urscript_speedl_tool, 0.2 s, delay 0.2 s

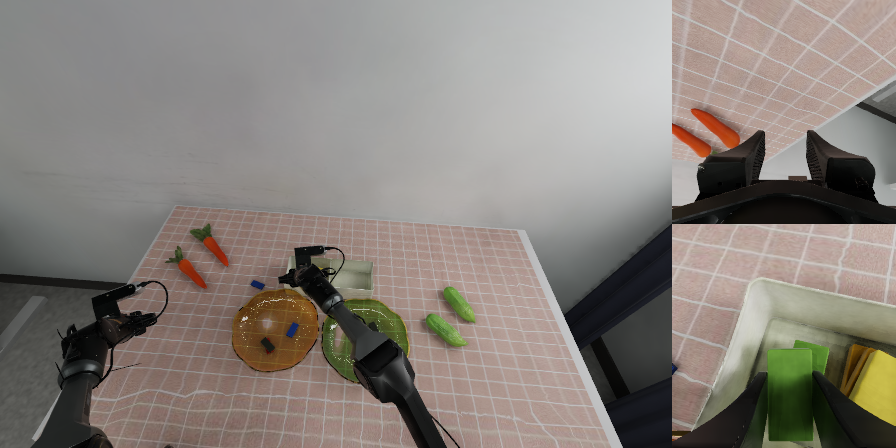R -90 848 568, -21 79 58, 97 8 23, 27. L -489 761 355, -25 82 51, -90 1 -45, 36. Camera 903, 2 73 68, 100 -3 0

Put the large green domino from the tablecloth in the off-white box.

speedl(in_tool([0.000, -0.002, 0.002, 0.00, 0.00, 0.00]), a=5) # right
rq_move(200) # right
speedl(in_tool([0.000, 0.000, 0.000, 0.00, 0.00, 0.00]), a=5) # left
rq_move(163) # left
